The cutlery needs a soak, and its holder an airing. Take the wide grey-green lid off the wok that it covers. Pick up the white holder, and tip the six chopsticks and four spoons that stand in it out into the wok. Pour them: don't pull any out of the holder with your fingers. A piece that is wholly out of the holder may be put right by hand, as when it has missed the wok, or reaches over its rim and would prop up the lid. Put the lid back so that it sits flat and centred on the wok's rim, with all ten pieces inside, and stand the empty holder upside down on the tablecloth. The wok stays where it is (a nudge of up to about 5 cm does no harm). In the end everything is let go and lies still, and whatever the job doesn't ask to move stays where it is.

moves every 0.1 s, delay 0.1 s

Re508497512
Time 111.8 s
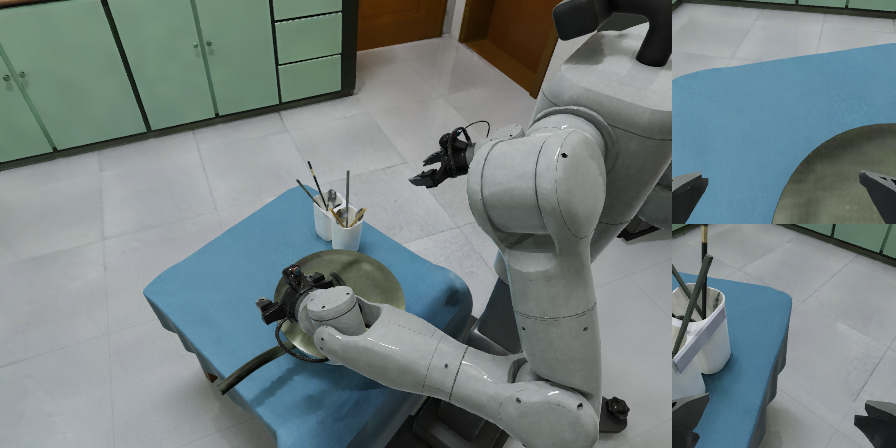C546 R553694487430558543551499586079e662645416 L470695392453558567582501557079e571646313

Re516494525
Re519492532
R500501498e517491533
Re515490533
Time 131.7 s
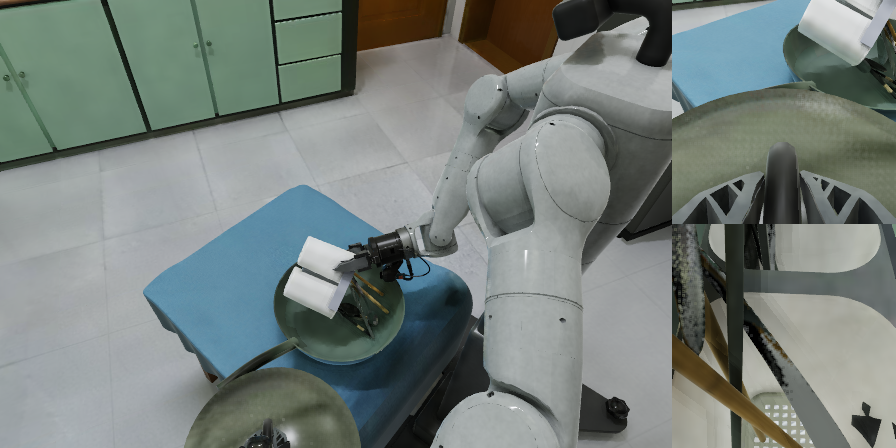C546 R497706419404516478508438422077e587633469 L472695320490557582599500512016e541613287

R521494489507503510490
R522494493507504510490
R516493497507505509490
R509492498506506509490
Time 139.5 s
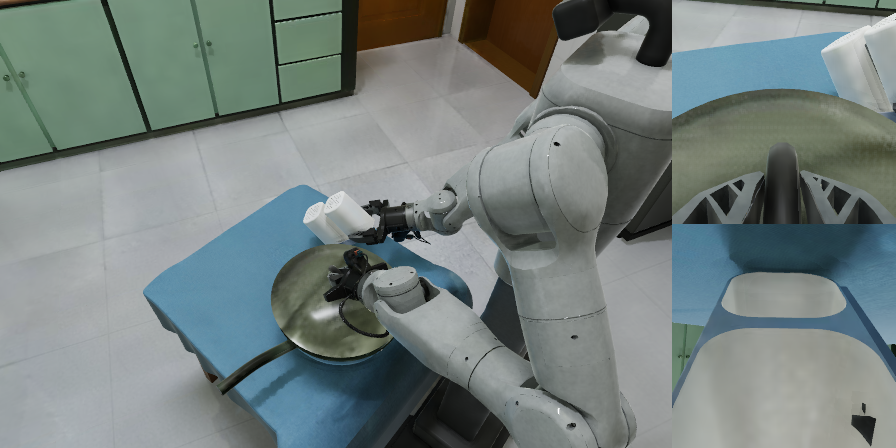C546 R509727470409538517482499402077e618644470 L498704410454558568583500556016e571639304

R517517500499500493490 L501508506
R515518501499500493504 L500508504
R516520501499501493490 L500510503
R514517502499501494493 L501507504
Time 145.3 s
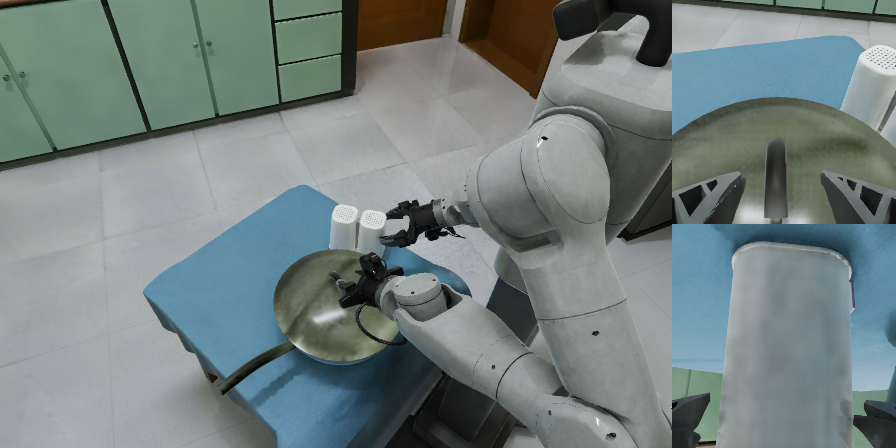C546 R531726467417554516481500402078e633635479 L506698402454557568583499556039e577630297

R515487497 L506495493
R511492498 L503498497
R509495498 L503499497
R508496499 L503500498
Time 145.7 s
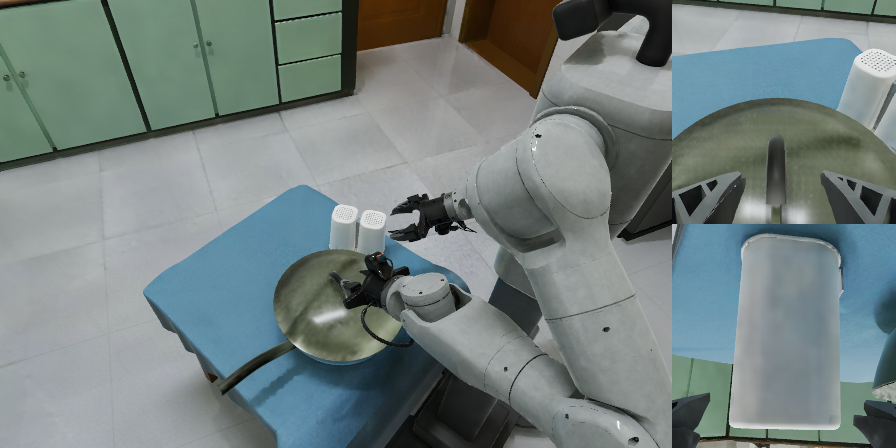C546 R535720466417554516482500402078e639631481 L507694400454557568583500556039e578625295

R507497499 L503501498
R506497499 L502501499
R506497499 L501501499
R507496499 L501501499
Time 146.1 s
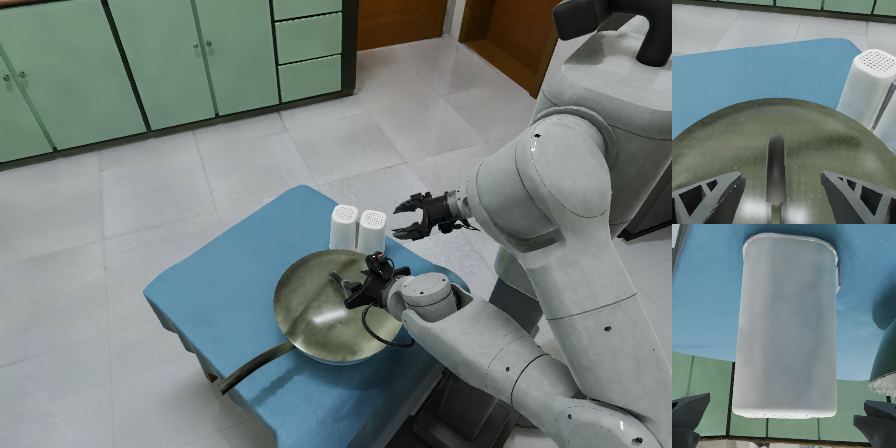C546 R537718465417554515482500402078e640629482 L508694399454557568583499556039e579625294

R506498500 L502502499
R504500499 L502502499
R503501500 L502502499
R503502500 L502502499
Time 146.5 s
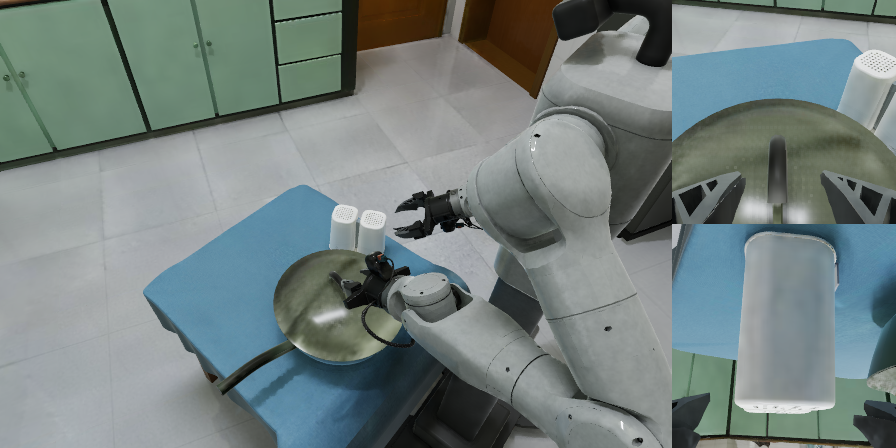C546 R538717465417554516482500402078e641628482 L508694399454557568583500556039e579624294

R503502500 L502502500
R502502500 L502502500
R502501500 L502502500
R502501500 L502502500
R502501499 L502502500
R502501500 L501502500
R502501500
R502501500
R502501500
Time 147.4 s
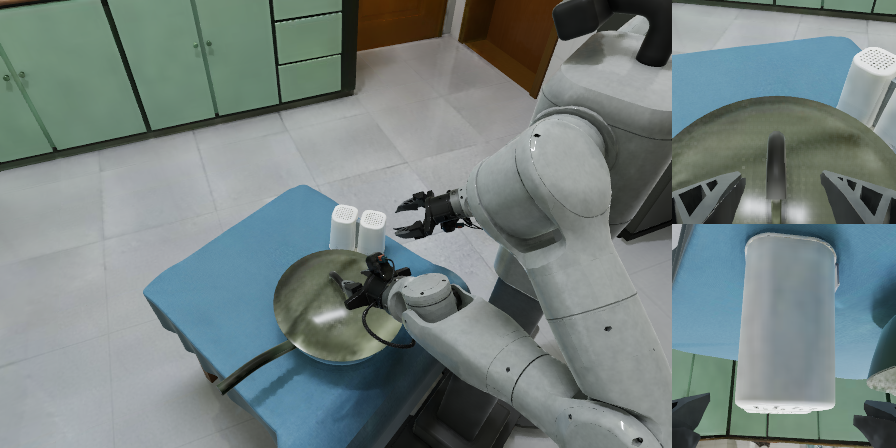C546 R538717465417554516482500402078e641628482 L508694399454557568583500556039e579624294

R502501500
R502501500
hold
hold
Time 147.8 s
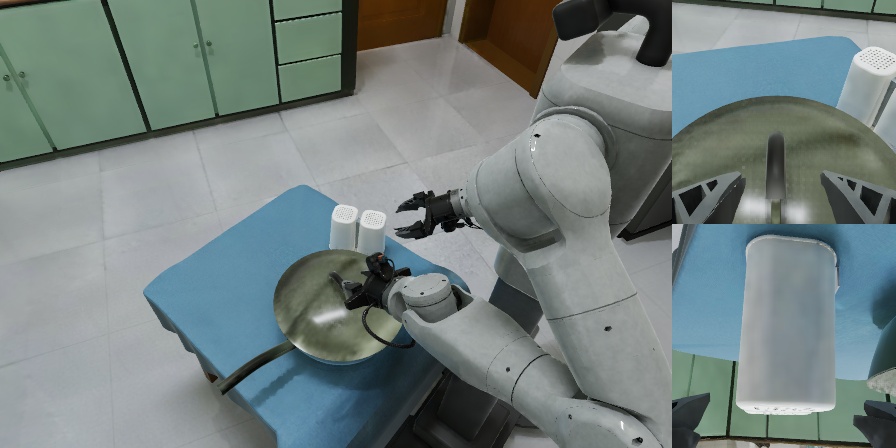C546 R539718465417554516482500402078e642628482 L508694399454557568583500556039e579624294

hold
hold
hold
hold
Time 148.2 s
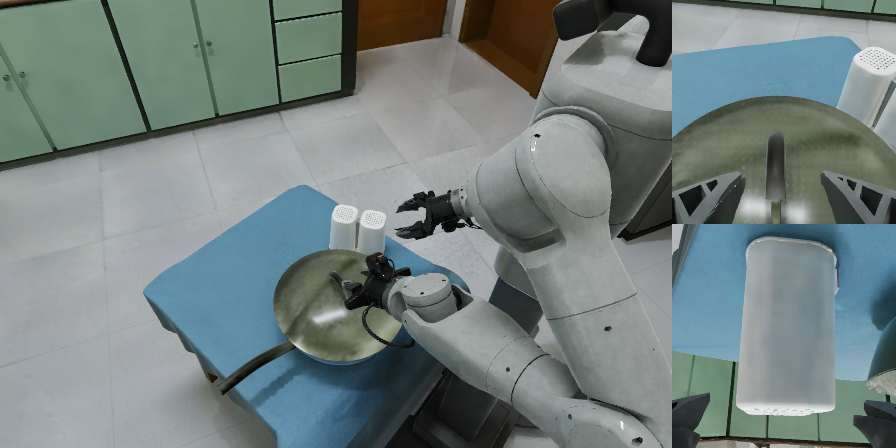C546 R539718465417554516482500402078e642628482 L508694399454557568583500556039e579624294

hold
hold
hold
hold
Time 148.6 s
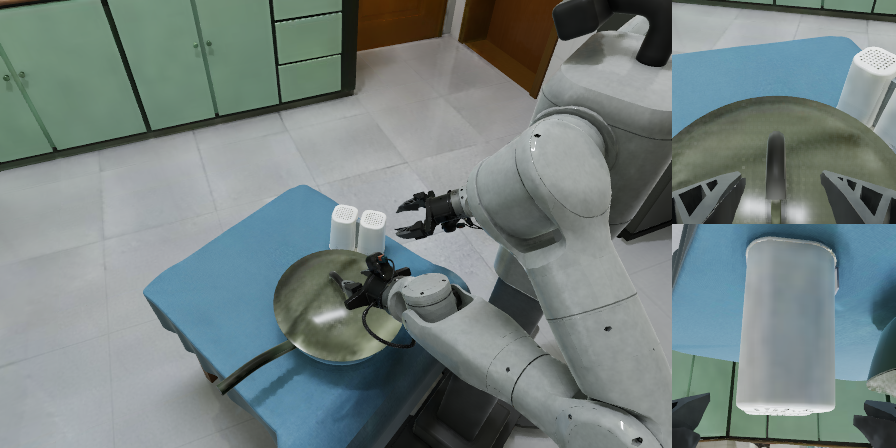C546 R539718465417554516482500402078e642628482 L508694399454557568583500556039e579624294

done
